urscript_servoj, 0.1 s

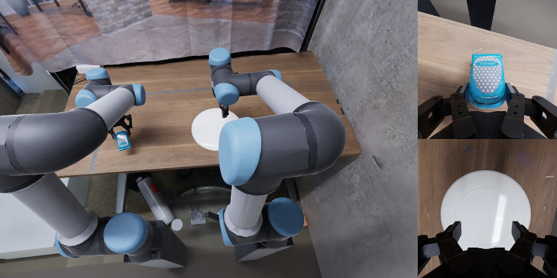R joints -177 -82 112 -120 -94 87, 495 -113 156, 1 -7 -100, -100 -10 -1, 72. L joints -183 -76 110 -105 -93 -196, 442 352 94, -34 -3 -94, -23 97 5, 49. Camera -139 -5 957, 52 -3 -86, -9 -100 -2
servoj([-3.0955, -1.4365, 1.9474, -2.0894, -1.6412, 1.5143]) # right
rq_move(38) # right
servoj([-3.1877, -1.3186, 1.9266, -1.8250, -1.6154, -3.4218]) # left
rq_move(108) # left

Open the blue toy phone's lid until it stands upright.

rq_move(39) # right
servoj([-3.2679, -1.3784, 2.0463, -2.0813, -1.9199, -3.9898]) # left
rq_move(229) # left
